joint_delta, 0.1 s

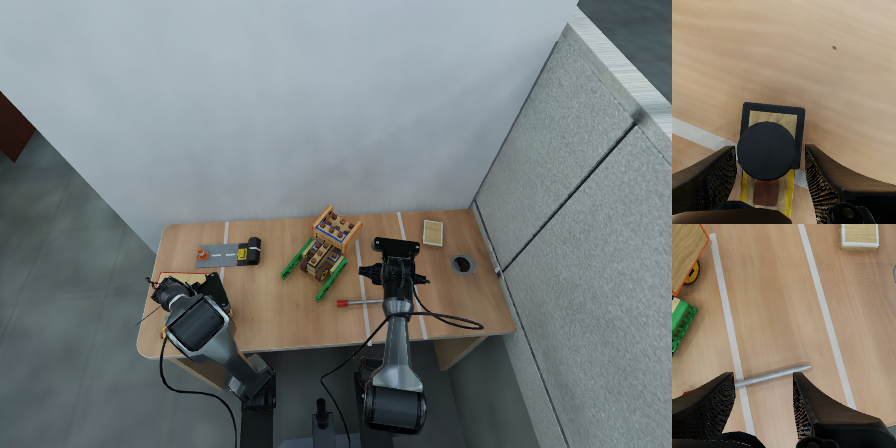R joints -11 62 -48 -2 59 3, 230 -200 167, 39 -8 -92, -20 -98 0, 42. L joints 44 94 -46 -15 54 119, 196 289 25, 8 -24 -97, -89 -45 3, 50. Camera -173 -37 1026, 56 -3 -83, -4 -100 0

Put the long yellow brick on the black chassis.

R500500500500500500501 L495499509500490501499
